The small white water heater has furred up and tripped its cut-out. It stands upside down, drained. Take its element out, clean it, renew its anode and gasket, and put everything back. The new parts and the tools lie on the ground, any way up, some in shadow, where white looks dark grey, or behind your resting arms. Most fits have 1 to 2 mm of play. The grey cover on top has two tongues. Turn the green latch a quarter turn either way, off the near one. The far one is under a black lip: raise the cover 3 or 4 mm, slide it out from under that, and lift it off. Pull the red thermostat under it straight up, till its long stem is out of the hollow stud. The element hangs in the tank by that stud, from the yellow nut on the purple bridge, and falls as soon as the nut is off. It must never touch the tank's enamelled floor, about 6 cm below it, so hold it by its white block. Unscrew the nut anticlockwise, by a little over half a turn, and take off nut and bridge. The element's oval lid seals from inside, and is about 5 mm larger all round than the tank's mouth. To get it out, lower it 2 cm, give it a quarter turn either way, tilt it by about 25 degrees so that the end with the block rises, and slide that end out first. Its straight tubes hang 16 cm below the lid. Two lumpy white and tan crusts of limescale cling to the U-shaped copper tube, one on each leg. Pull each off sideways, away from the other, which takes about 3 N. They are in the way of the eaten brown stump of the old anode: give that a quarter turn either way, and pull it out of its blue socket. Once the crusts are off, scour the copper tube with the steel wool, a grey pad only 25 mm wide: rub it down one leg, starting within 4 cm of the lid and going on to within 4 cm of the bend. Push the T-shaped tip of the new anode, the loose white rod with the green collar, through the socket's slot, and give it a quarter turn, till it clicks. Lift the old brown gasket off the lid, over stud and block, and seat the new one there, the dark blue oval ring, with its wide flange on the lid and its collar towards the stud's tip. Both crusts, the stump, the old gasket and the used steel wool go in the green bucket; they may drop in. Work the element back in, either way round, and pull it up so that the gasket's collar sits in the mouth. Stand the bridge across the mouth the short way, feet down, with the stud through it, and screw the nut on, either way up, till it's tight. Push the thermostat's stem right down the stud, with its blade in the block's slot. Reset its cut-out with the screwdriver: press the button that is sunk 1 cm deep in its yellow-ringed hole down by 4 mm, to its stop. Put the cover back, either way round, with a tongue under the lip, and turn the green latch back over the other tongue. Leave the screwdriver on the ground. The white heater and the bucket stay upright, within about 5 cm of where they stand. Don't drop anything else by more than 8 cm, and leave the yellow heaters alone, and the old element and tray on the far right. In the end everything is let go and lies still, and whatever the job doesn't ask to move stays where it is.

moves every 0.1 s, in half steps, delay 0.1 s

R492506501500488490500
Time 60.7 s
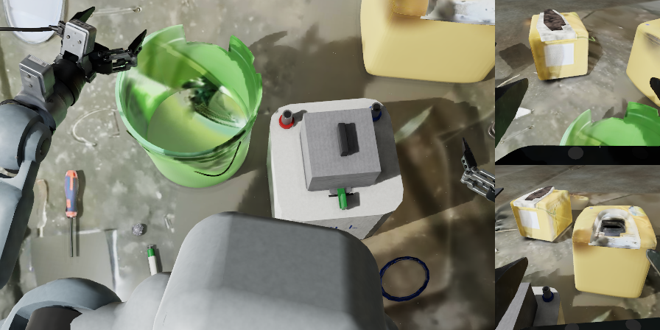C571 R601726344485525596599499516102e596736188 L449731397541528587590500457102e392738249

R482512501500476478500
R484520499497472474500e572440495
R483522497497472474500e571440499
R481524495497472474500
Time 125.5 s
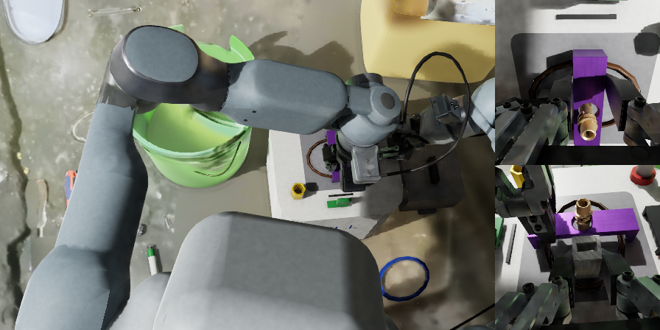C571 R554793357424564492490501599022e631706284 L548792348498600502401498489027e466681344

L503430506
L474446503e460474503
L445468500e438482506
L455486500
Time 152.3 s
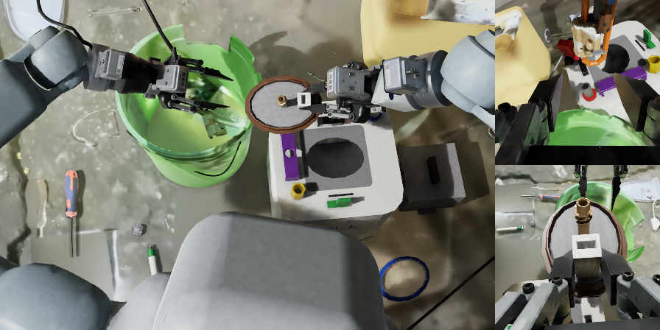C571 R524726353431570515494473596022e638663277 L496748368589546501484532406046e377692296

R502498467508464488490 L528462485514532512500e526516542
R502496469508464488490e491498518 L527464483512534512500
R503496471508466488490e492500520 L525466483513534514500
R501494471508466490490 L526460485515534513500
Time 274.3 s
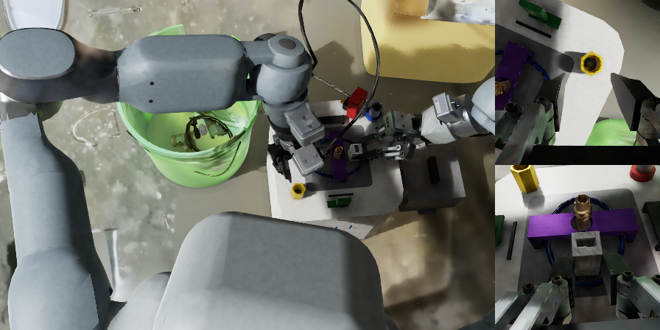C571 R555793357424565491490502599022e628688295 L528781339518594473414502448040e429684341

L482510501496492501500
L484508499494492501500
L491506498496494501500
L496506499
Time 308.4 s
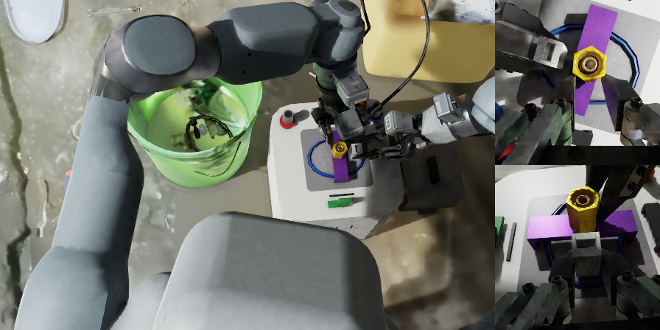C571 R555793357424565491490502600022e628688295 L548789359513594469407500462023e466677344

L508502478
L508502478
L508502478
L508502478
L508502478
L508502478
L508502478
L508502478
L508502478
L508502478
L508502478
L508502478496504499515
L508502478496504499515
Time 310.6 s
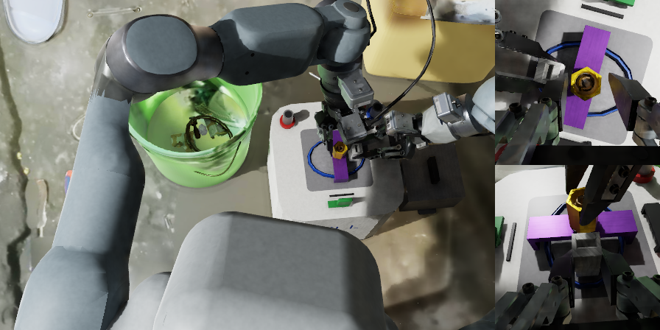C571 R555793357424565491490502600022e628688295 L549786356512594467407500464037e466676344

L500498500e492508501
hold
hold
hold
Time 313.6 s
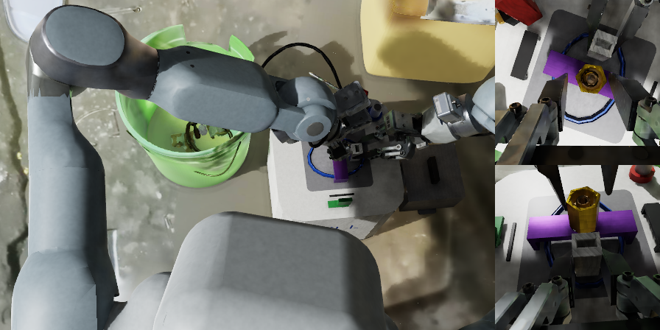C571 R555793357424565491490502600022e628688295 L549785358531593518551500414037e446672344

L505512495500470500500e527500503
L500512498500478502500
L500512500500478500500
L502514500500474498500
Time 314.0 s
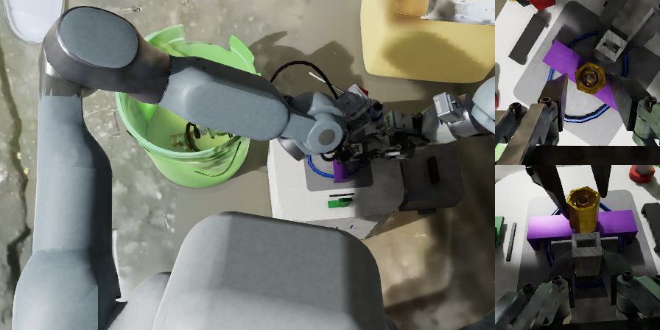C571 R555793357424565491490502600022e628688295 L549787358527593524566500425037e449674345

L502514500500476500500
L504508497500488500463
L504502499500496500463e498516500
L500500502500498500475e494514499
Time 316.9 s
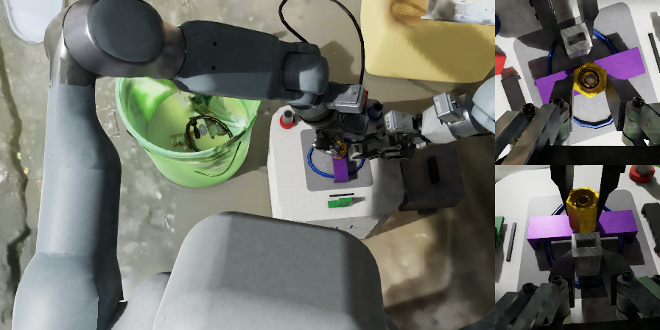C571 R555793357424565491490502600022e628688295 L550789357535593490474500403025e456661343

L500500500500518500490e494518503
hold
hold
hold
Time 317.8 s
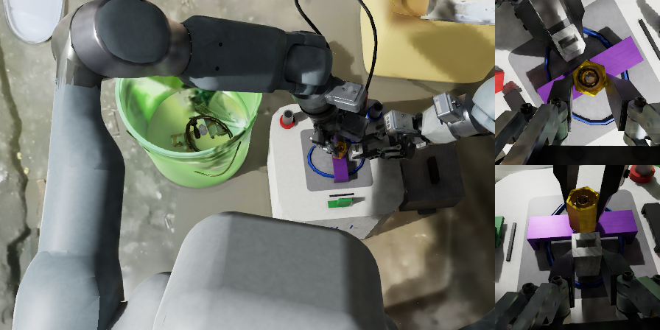C571 R555793357424565491490502600022e628688295 L549789357531594484454500411027e458663344

L504500497500516498490
L504500499
L504500497
L504500497
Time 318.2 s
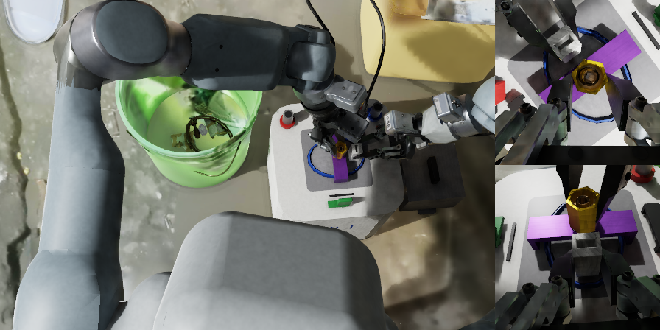C571 R555793357424565491490502600022e628688295 L549789357531593482448500414028e457665344

L504500497
L504500497
L504500497
L504500497
L504500497
L504500497
L504500497
L504500497
L504500497
L504500497500500500514
L504500497500500500510
L504500497500500500508
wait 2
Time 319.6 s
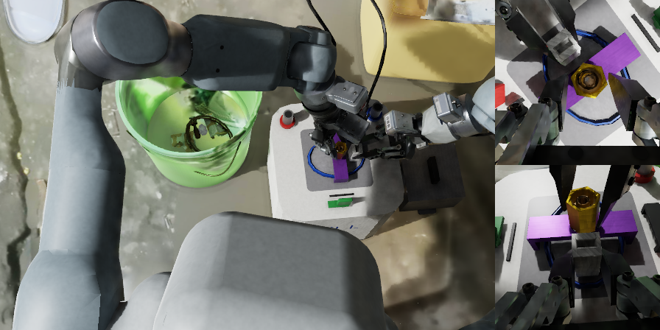C571 R555793357424565491490502600022e628688295 L549790356531593481448500414036e458666344

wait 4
R500500500500500500521
R500500500500500500521
R500500500500500500518
R508506499500500498506
R508506499
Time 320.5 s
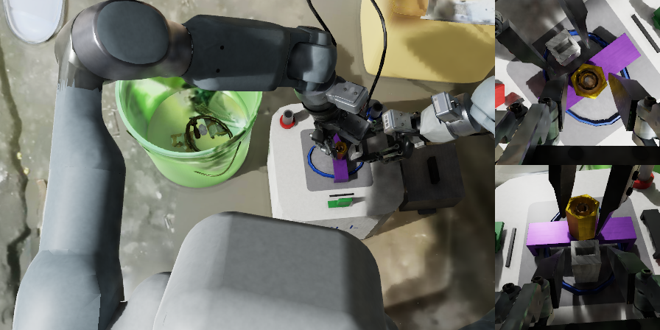C571 R554792357423564491490501599041e628688295 L549790356531593481448500414036e457665344

R508506499
R508504499
R508504499 L496470503
R506504499 L493440505
R506504499 L496448509e469488498
R506504499 L492456510e464502501
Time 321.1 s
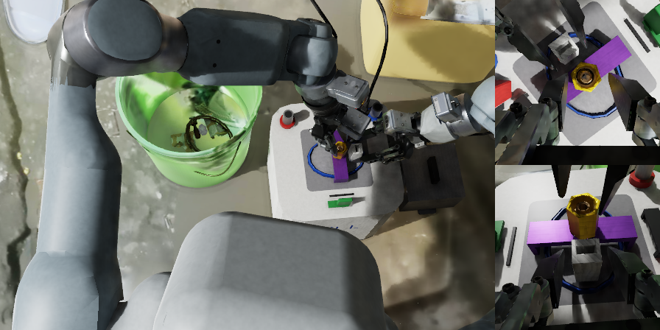C571 R554793357424564491490501599041e628688295 L549781358530594483448501415036e455662344

R504502501 L486458503
R517484503 L493470503
R527472503 L499486504
R530466509 Le488516502
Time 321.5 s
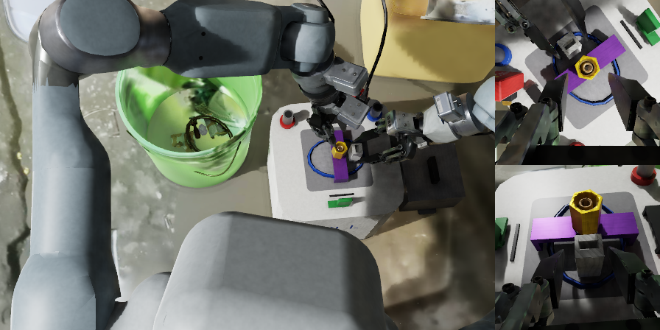C571 R558791357424565491490502599041e629687294 L547776358531593482448500414036e450661343

R522472506 Le486520503
R518476507
R515480505
R513484506 L498502500
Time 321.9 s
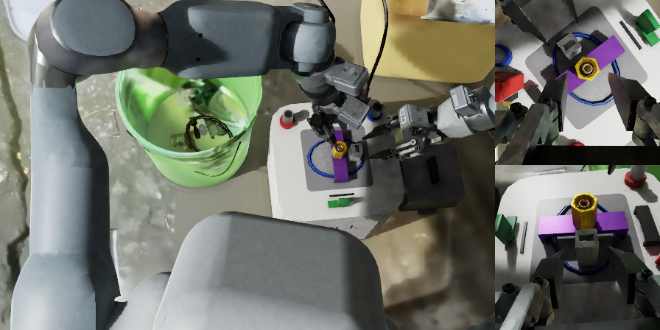C571 R561786357424564491489502599041e630685292 L547776358531593482448501414036e449662344

R511486504 L496504501
R511486504e506504491
R509484504e506504491 Le490516502
R507486505 Le490518502
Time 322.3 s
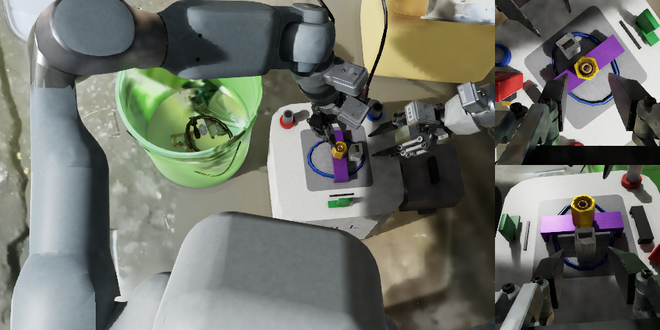C571 R563783358424564491490501599041e631684291 L547776358530594482448501415036e449663344

R504494501
R504498501
R502498502
hold
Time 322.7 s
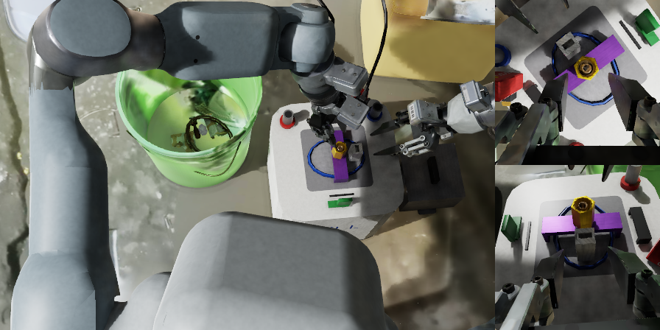C571 R564783358424564491490502599041e633684289 L547776358531593482448500415036e446664344

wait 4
R515488503501510506500 L471498499496492503500
R530480507503520514500 L440496497493484505500
R531484504502518512500 L442494497493486505500
R513494504502514510500 L444494494493488505500
R498492511505516513500 L437492491491484506500
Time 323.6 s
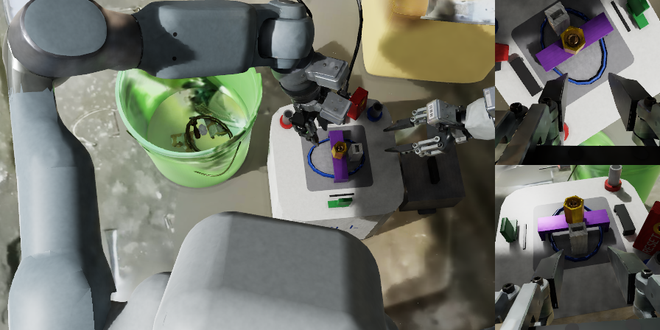C571 R569779360419558502502499600041e636685284 L536776357530593480457494410036e439664342

R500494508505518513500 L424494494491480506500
R500500502501512508500 L448494494495488505500
R493498507502510510514 L449494491495488505500
R489498516503514514514e505524483 L441490489493484505500
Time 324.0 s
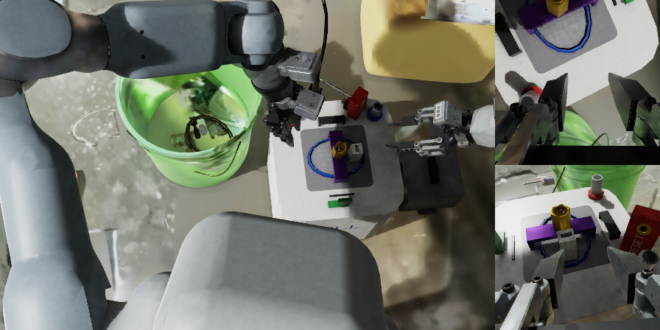C571 R570778362416553511512498599042e637686280 L525775357528593479467489406036e430662340

R493502516503518514510e508528476 L425492492493482505500e451470477
R496504511502514510500 L451494491495488505500e477466484
R494500509502512510500 L448494492497488505500
R493496516502514512500 L437492490495484505500
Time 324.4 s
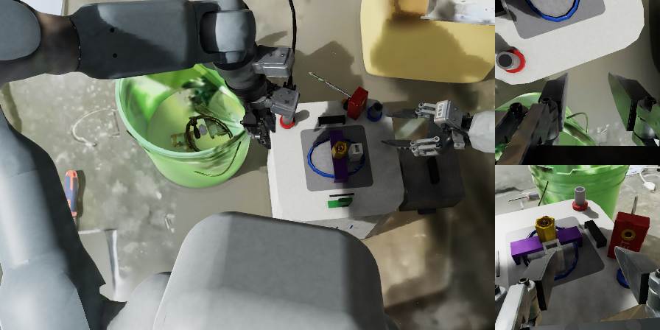C571 R568778366413545522523497597054e638690277 L513773355528593478479483404036e422657336

R495498515502518512500 L423492490493482507500e458470471
R496500509502512510500 L451492491495490505500e484464483
R495498507500512510500 L448492494497488505500
R497496515502516512500 L435492492495484507500
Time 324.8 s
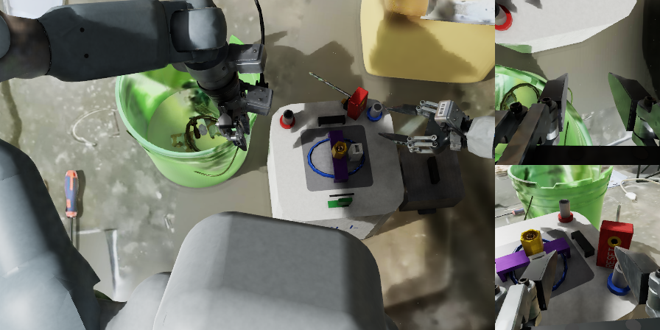C571 R568777369413538532534497594054e639692274 L500772354526594477490479403036e415653331

R497496515502518512500e504524477 L425492490493480507500
R495500507500510508500e502524479 L451494491495488505500e488466478
R493502507502512510500 L449496491495486505526e492460479
R494504513505516513500 L435496492497484507526
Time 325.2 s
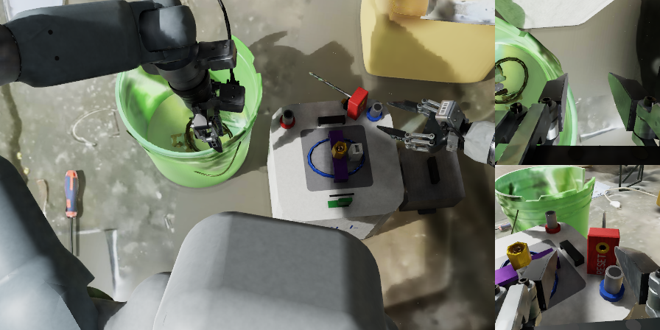C571 R568776373415531542544498590054e640696271 L489771352525594476502474403043e408649326

R494510509505516515500 L423496490495480507518
R495508505502510510500 L449496491497486505500e487472476
R495512507504510509500 L450498493497484505500e494468479
R496514513507514513500e492538489 L436500494495482507500
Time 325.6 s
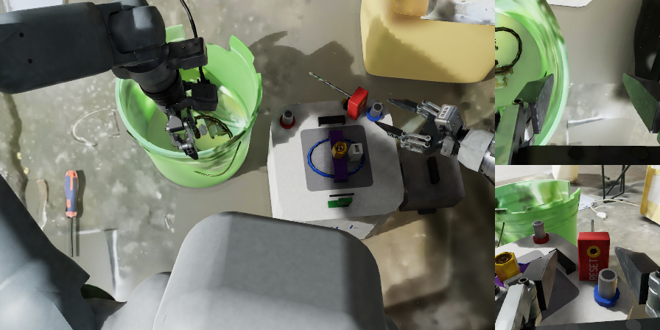C571 R568776375417522551553499585054e639700270 L477770351525594476514472405061e403645321

R496524509505516513500e489548486 L421504491493478507500
R497518505504510509500 L450502493497484505500
R496508501 L452506495497482505500e501472484
R496502501 L442510493495478507500e503468483
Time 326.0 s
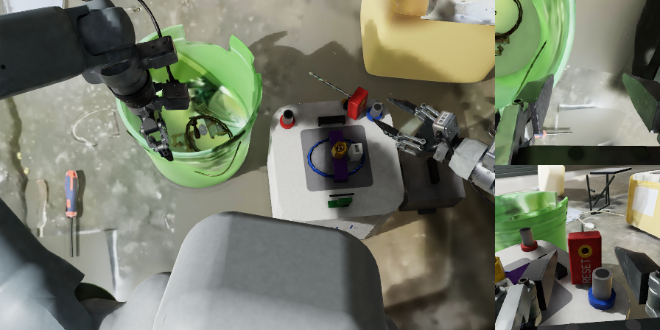C571 R568779376420516558558500581054e638705268 L465771349525594476528469409061e399643315

L421516492496476511500
R496502499e499516486 L428520493496474509500
R496502499e499518484 L431526493495472507500e493492487
L438528495495474507500e506486497
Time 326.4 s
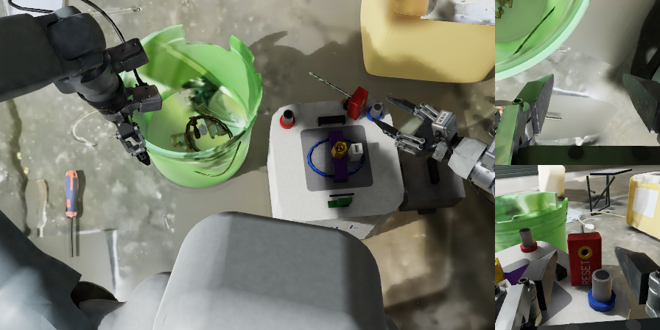C571 R567779376420516557558500581054e638707267 L451776348524594477546468417061e397641312

L435534498496476511500
L439540499496474511500
L442544495496476509500
Re499512486 L448550496496476509500e516504519
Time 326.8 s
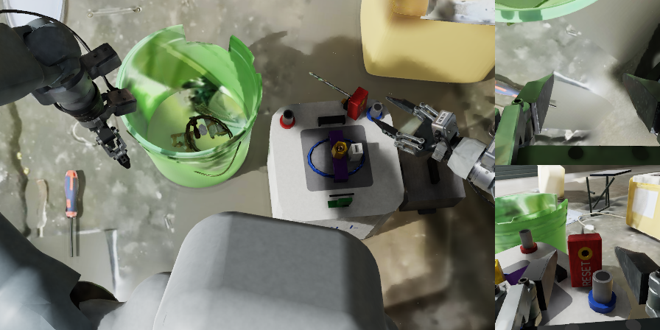C571 R567779376420515558558500581054e638708266 L439783347521595478562470427061e397642313

Re499516484 L451556497498474509500e528502529
L445558498498476511500
L446560496496476511500
L455562500498474511500e513528528
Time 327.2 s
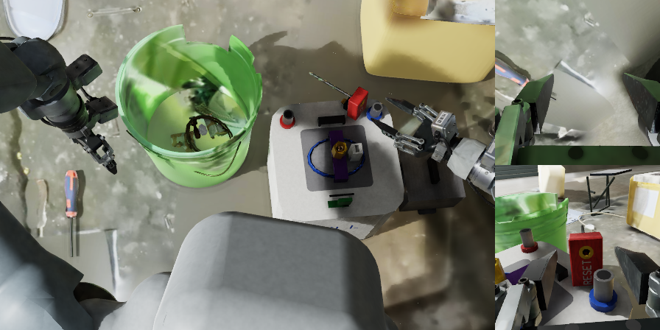C571 R567779376420515557558500581054e637710265 L430794347519596480575473440061e399645317

L458564502498474509500e518530531
L469540498497486507500
Re498512488 L467540500500486508500
Re497514486 L467550506500480510500
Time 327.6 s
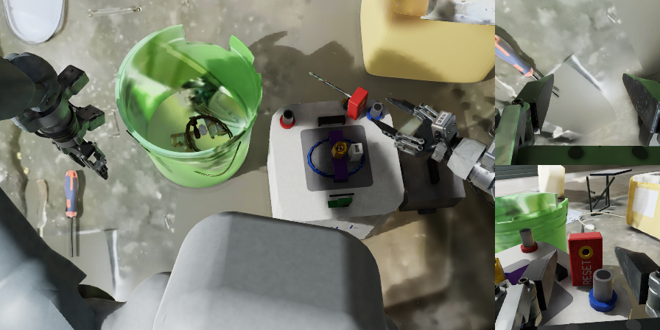C571 R567780376420516557558500581054e637710264 L425803348517597482584476451061e401650321

L460562502498476511500e513540526
L458564502498474511500e517542527
L454564505498476513500
L456558502498478513500
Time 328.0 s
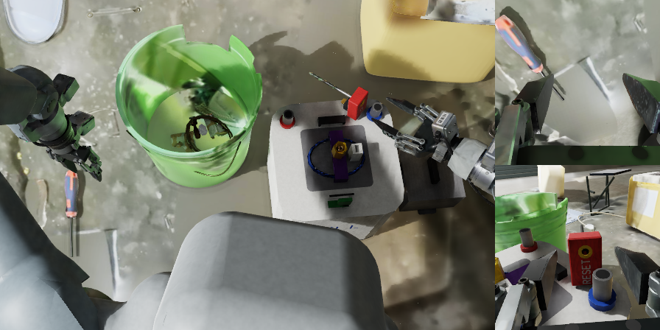C571 R568779376420516558558500581054e637711263 L417814348514598483592481466061e402658325

L460556505498476513500
Re498512490 L458558504498474513500
Re498514488 L460550503498478511500
L464546501498480511500e522538520
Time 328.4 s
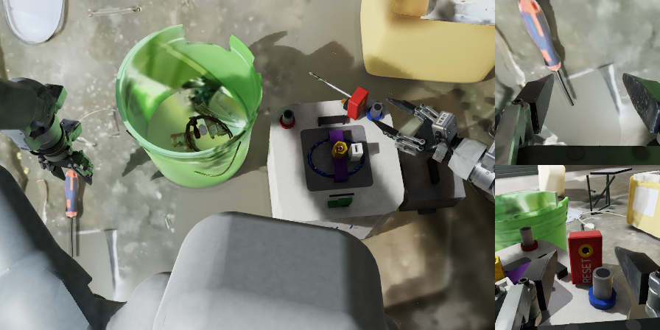C571 R568780376420516558558500581054e637712262 L408827348508598484598490486061e404668328

R496498503 L468542504498480509500e524536522
L467536500498484509500
L467530498498486509500
L486516501499492504500
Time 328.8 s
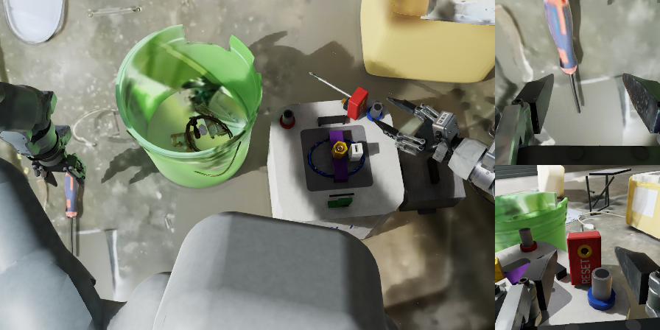C571 R568780376420516558558500581054e637713261 L402834349505598483600495499061e406675330

L493514503500492502500
Re498510490 L491514504499492504500e516514511
Re498512488 L487516498499492504500e518514511
L487514498499494504500
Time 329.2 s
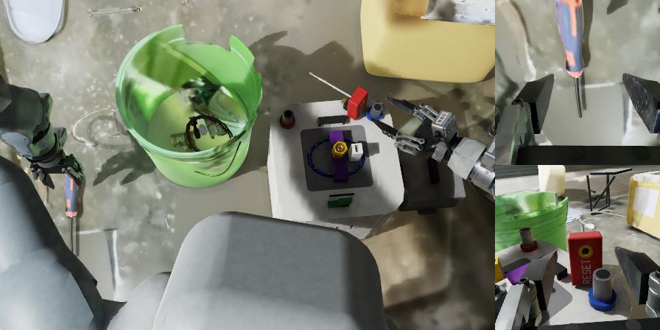C571 R568780376420516557558500581054e636714261 L401837349504598483600497504061e407678331

L486512499498494502500
L488512500498494502500
L492512501500494502500
L496508501
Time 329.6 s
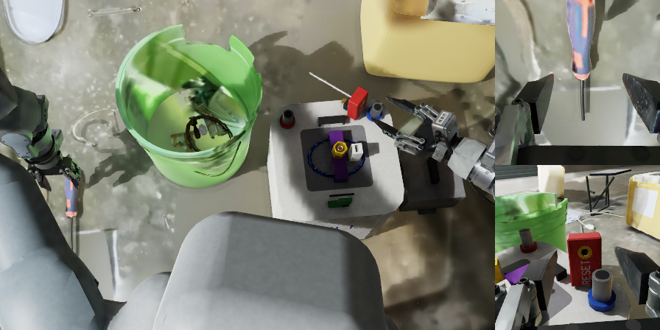C571 R568779376420516558558500581054e636715260 L398839348503598482600498509061e408680332

hold
L501500504
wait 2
L502526500500498502500
L500552498500496502500
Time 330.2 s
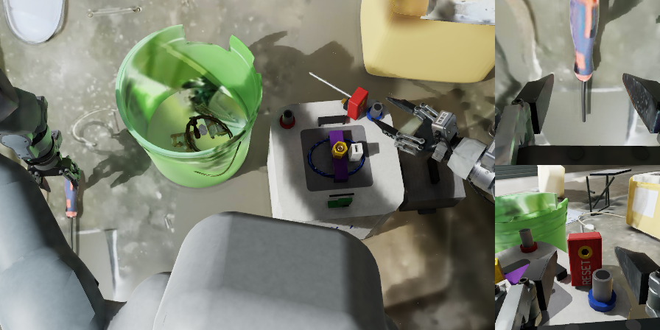C571 R568779376420516558558500581054e636715261 L398841349503598483599499510061e409683332

R486512511 L498560490
R475522521 L495548493e494548489
R473522521 L498532498502498500500e490534488
R481514518 L500526498
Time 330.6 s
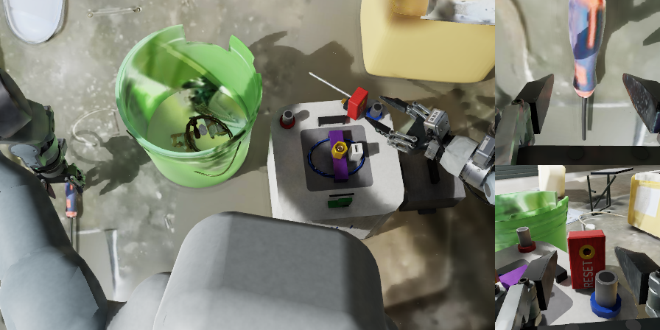C571 R564782378419515557558501582054e634718263 L398850348503598482599499511061e410691331

R485508519e487522505 L497524494
R483504517e486522503 L499522494
R490502512 L502514500
R495502507 L502512500
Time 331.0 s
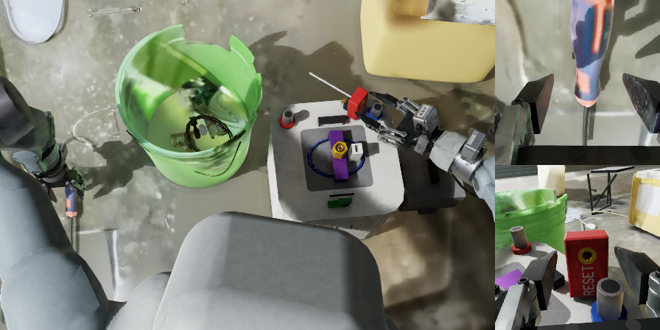C571 R560784381419516557558500582054e631721265 L398855346503598483599499512061e410696330

R494502509 L502514500
R490502510 L502516498e492518491
R488500510 L502514498e490516490
R490500512 L500514498
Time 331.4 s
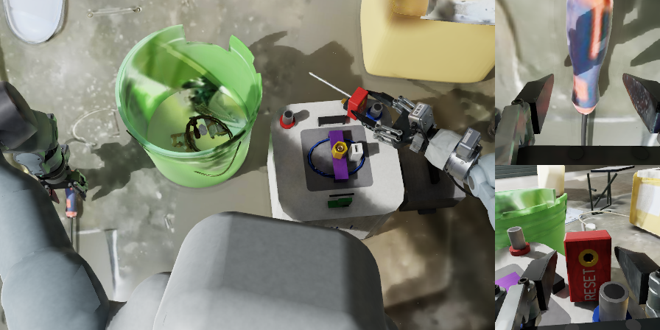C571 R558785383420516557558501581054e630723266 L399857347503599483599499512061e410698330

R494500509 L497508496
R499500504500500500460e495510495 L498504498498500500460
R502500502500500500460e499508492 L500500500498500500460
R502498502500502500460 L500500500500500500460
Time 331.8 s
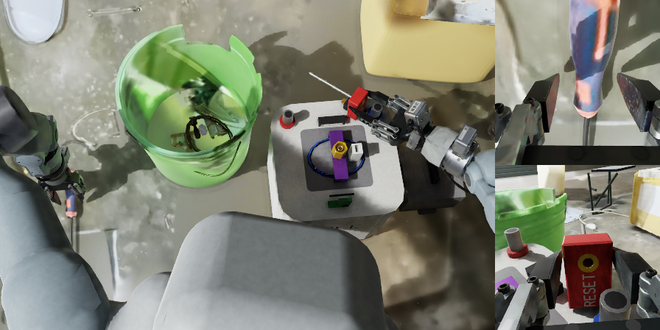C571 R557785384419516557558500582040e629724266 L398858346503598483599499512032e409700329

R502498502500502500461 L502500500500500500468
R502498500500500500461 L502500500500500500475
R504498499500500500461 L502500498500500500475
L502500498500500500475
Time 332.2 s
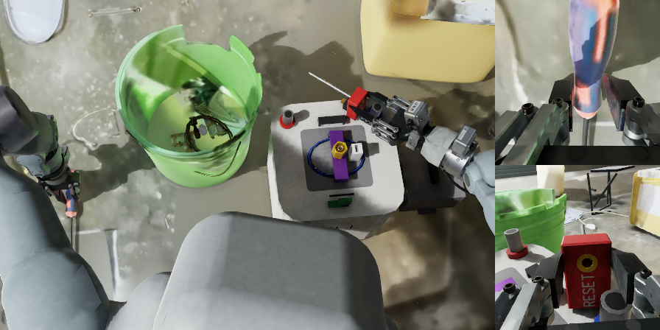C571 R557785384419516557558501581040e629724266 L398858346503598483599499512026e410700329

R504498501
R504498501
R504498501
hold
hold
